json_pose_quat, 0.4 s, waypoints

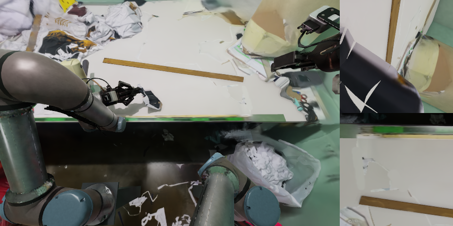R 378 -361 433, 48 0 -88, 0 100 1, 87. L 498 137 139, 41 -90 -18, 45 3 89, 10. Camera 77 -1 771, 42 -3 -91, -2 -100 2
{"right": {"position": [0.378, -0.361, 0.433], "rotation": [0.245, 0.001, 0.970, 0.002], "gripper": 0.087}, "left": {"position": [0.498, 0.137, 0.139], "rotation": [0.640, 0.698, 0.321, -0.004], "gripper": 0.010}}

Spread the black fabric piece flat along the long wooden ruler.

{"right": {"gripper": 0.088}, "left": {"position": [0.494, 0.103, 0.176], "rotation": [0.630, 0.720, 0.286, 0.050], "gripper": 0.000}}
